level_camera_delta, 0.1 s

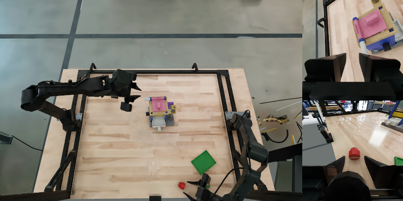R 189 998 -22, -78 50 37, 43 0 90, 49. L -52 813 416, 68 69 26, -15 48 -87, 23. Camera 1027, 1 91 42, 100 -1 0

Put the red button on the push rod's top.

R496503502500500500501 L500500500500500500501
